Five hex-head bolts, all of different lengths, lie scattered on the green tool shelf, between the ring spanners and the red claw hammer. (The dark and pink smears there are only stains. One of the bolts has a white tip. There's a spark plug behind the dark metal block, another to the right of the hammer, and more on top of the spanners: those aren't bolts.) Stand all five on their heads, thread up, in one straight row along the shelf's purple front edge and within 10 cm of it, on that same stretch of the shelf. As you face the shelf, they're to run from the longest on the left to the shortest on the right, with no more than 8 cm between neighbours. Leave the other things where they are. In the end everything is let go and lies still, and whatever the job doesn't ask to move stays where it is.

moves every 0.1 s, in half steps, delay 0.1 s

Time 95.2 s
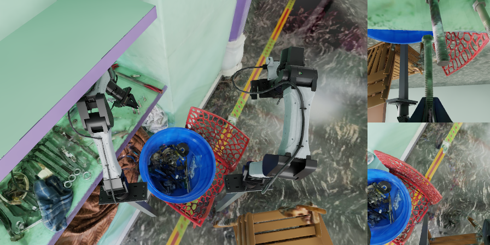C560 R575657379495588548600501509098 L434710391562577487533489594007

L448472485499466493494
L459474490500472494494
L461482490502476496494
L469488492503480497494
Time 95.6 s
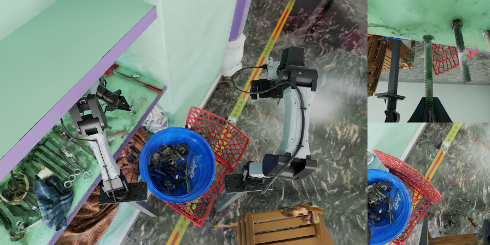C560 R575657379495588548600501509098 L426710389566575492519494598007

L478486491503484497494
L481484492503486497494
L486484497505488498494
L491488496504492500494
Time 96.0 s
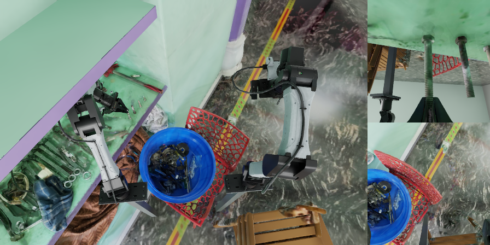C560 R575657379495588548600501509098 L423713387567574495514495599007

L495488496503494499494
L495490496501494498494
L495494496498496499494
L496500494
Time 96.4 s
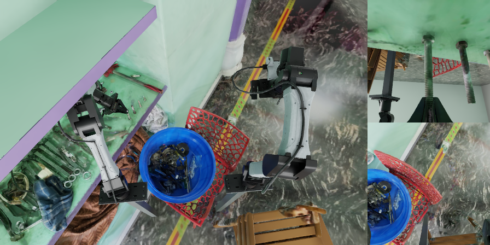C560 R575657379495588548600501509098 L422714387567574495513494599007

L496502494496496498494
L496502494
L496502494
L496502494
L496502494
L496502494
L496502494
L495500496
L496500498
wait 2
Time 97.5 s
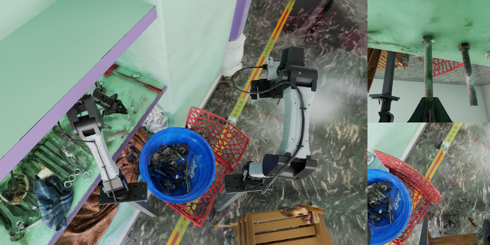C560 R575657379495588548600501509098 L422714387567574495512495599007

hold
L498498499498498499532
L498498499498498499532
L498498499500498500520
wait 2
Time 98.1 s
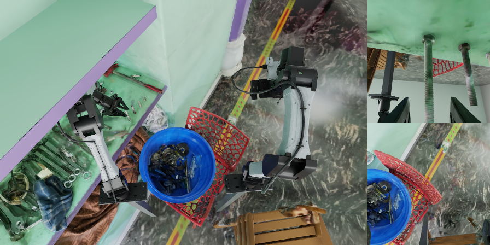C560 R575657379495588548600501509098 L422715387567574495512496599037

hold
L479490504504504506500
L458482509508510512500
L430494506511520522500
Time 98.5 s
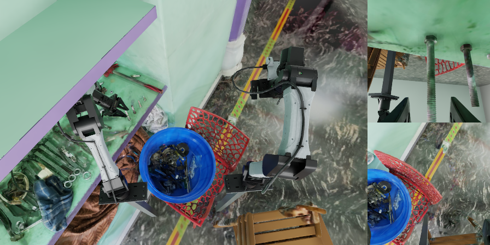C560 R575657379495588548600501509098 L421714386567574495511497599037

L413514506515530528500
L432524498509528525500
L428528490509532525500
L422524485508534527500
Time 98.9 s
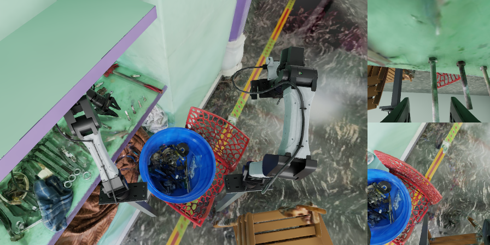C560 R575657379495588548600501509098 L410715386557582492522494597037

L427518488507532525500
L422516485506534526500
L423512488506534526500
L424508490507532525500
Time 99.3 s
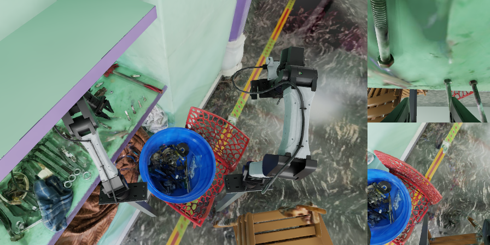C560 R575657379495588548600501509098 L401717384548587489533493594037

L432510487506530522500
L443512487503528519500
L453514489502526516500
L459514494502522516500
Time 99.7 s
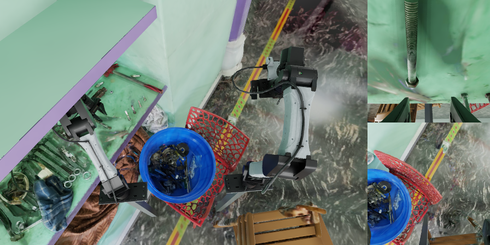C560 R575657379495588548600501509098 L392718382539591486544495590037

L468510498502518512500
L475512498503514510500
L476514496503514510500
L479514494501512509500
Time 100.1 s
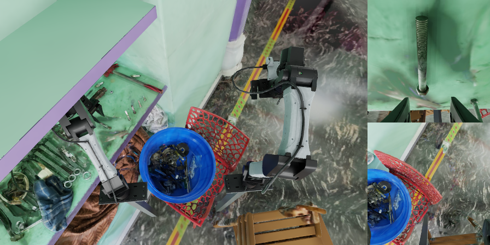C560 R575657379495588548600501509098 L389719381535593485549495587037

L490514492498510504500
L498512495497508501500
L501510498497506501500
L500508500
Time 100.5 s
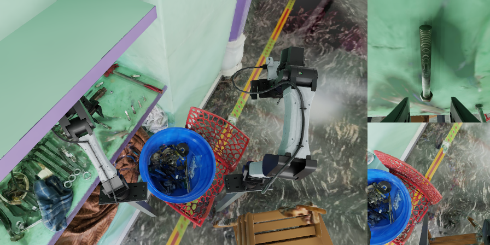C560 R575657379495588548600501509098 L388720381533593484551496586037

L498508499
L498510499
L497510501
L498510499
L500510500
L498508499
L500508500
L500510500
L497510501
L498510499
L498508499
L500508500
L498510499
L497510501
L500510500
L498508499
L498508499
L498510499
L498510499
L500510500
L500508500
L500508500
L498508499
L497508501
L502506501505508504500
L505504504510510508500
L509514499508510507500
L504506500508508507500
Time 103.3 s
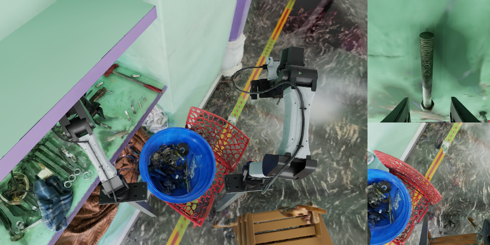C560 R575657379495588548600501509098 L388725380533593485552496586037

L504498502506506507500
L503494503507506505500
L502494505507506505500
L502490505506506507500
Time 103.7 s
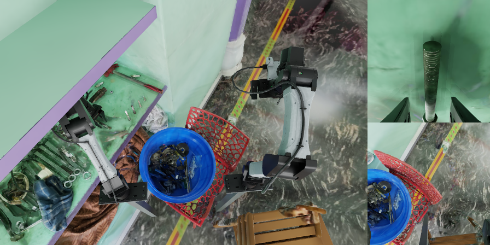C560 R575657379495588548600501509098 L389729379533593485552496586037

L500490504504506506500
L498492504502506505500
L499496502501506503500
L499500502499504502500
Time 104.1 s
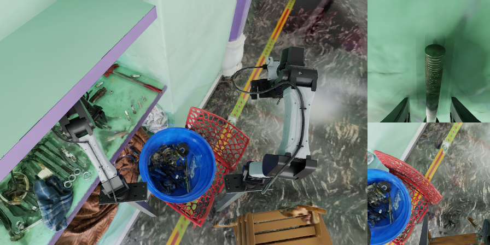C560 R575657379495588548600501509098 L389730378534593484552496586037

L497506501
L497506501
L499506502499506502500
L500504500497506501500
L499504502498506504500
L498504504498506504500
L498504504499506502500
L497504503
L497504503
L498504504499506502500
L498504504499506502500
L498504504498506504500
L498504504498506504500
L498504504499506502500
L497504503
L498504504
L498504504499506502500
L498504504498506504500
L498504504498506504500
L497504503499506502500
L497504503
L498504504
L498504504499506502500
L498504504499506502500
L498504504499506502500
L498504504498506504500
L498508504498506504487
L497510503501504503487
L497510503501504503469
L499508502499504502475
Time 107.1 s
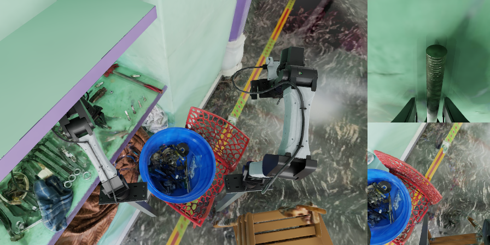C560 R575657379495588548600501509098 L389730378534593484552496586017

L500508500497504501492
L500508500497504501492
L499508502499504502492
L495484513503504508492
L492458525508506516492
L506440539506508533492
L521422550503510545492
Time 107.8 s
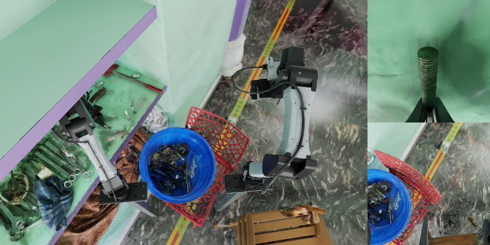C560 R575657379495588548600501509098 L389729379531594484553497585009

L533422550500510554492
L532426550500508558492
L523444540495506560492
L518458535492506562492
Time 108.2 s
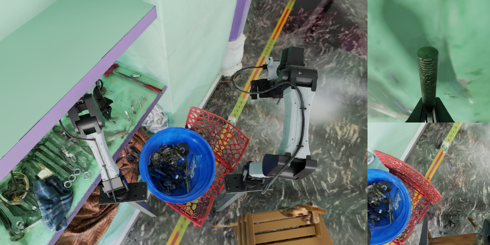C560 R575657379495588548600501509098 L398723386509597477559513579009

L516456535498508562492
L514460534501510561492
L512446522505510561492
L510430517513512559492
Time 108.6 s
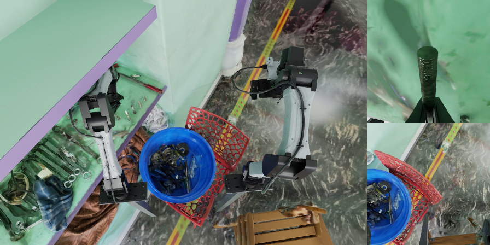C560 R575657379495588548600501509098 L406717390481595475559531575009

L508426512520514558492
L507418505527516556492
L504416495536516554492
L500420489542516550492
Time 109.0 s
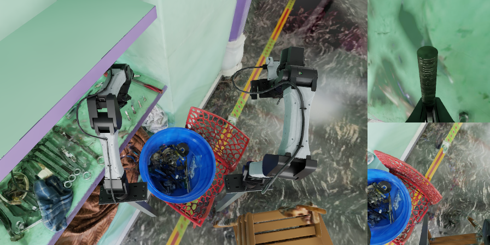C560 R575657379495588548600501509098 L412712391457589483557541571009

L498430480545514544492
L496440472547512539492
L496452468548510535492
L497458466547510532492
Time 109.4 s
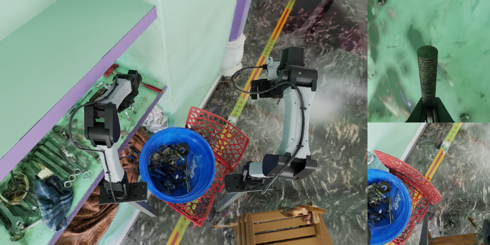C560 R575657379495588548600501509098 L414708387441581508556533576009

L497470464547508532492
L500476463547508532492
L502488464545508533492
L504492465545508533492
